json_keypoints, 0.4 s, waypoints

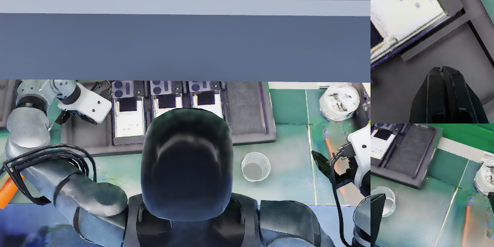R 171 -264 218, 71 37 -60, 45 -89 -2, 82. L 259 230 61, -19 -32 -93, -89 46 2, 2. Camera -97 8 1044, 34 1 -94, 4 -100 0
{"right": {"points": [85.9, -307.8, 289.7, 148.8, -218.2, 219.0, 194.2, -309.2, 217.1]}, "left": {"points": [280.9, 269.0, 172.8, 248.9, 235.3, 61.6, 268.4, 225.2, 61.2]}}

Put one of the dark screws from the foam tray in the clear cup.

{"right": {"points": [85.9, -307.8, 289.8, 148.8, -218.1, 219.0, 194.2, -309.2, 217.2]}, "left": {"points": [317.5, 180.4, 166.5, 313.0, 108.2, 70.3, 332.2, 104.2, 74.4]}}
